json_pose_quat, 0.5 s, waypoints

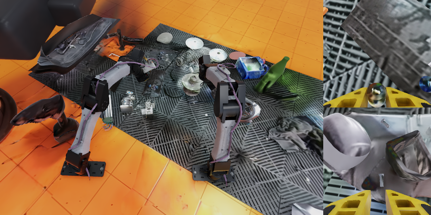R 488 -369 89, 33 -60 -73, -89 -45 -3, 14. L 557 66 58, 48 -26 -84, -78 -56 -28, 17. Camera -173 -49 848, 54 0 -84, 3 -100 2
{"right": {"position": [0.488, -0.369, 0.089], "rotation": [0.179, 0.788, -0.494, 0.319], "gripper": 0.014}, "left": {"position": [0.557, 0.066, 0.058], "rotation": [0.005, -0.836, 0.471, -0.283], "gripper": 0.017}}

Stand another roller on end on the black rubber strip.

{"right": {"position": [0.486, -0.376, 0.104], "rotation": [0.175, 0.782, -0.500, 0.329]}, "left": {"position": [0.560, 0.138, 0.105], "rotation": [-0.017, -0.863, 0.341, -0.373], "gripper": 0.011}}
